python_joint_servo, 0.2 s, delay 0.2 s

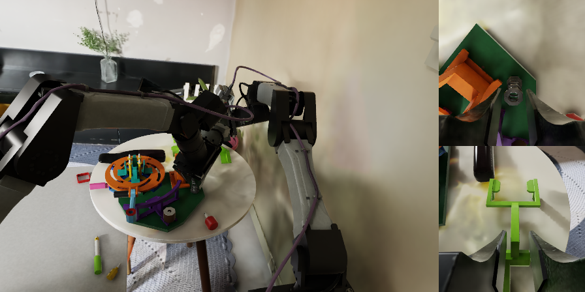R joints -6 158 142 -73 -73 -89, 533 -213 58, 11 95 -29, 99 -11 1, 27. L joints -56 138 119 -41 -8 -9, 327 -143 50, 39 -33 -86, -69 -72 -4, 30. Camera -269 -20 560, 80 -24 -55, -21 -97 11
right.servo_j([-0.106, 2.755, 2.477, -1.267, -1.276, -1.554])
right.gripper.move(0.027)
left.servo_j([-0.977, 2.411, 2.074, -0.714, -0.136, -0.164])
left.gripper.move(0.030)

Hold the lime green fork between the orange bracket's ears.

right.servo_j([-0.092, 2.730, 2.424, -1.195, -1.273, -1.511])
right.gripper.move(0.028)
left.servo_j([-0.979, 2.366, 2.051, -0.726, -0.132, -0.169])
left.gripper.move(0.029)
